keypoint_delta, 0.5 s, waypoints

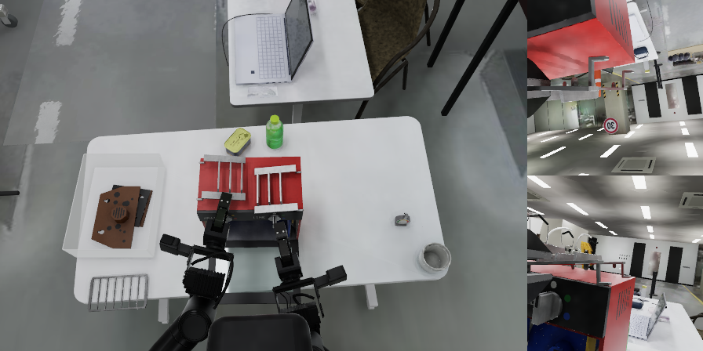R 19 1020 362, -20 3 98, 14 99 0, 15. L -119 997 436, 18 8 98, 15 -99 5, 4. Camera 1329, -2 89 45, 100 2 0

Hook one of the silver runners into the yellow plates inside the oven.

R483497513508505501507496501 L499502498499491499500482501
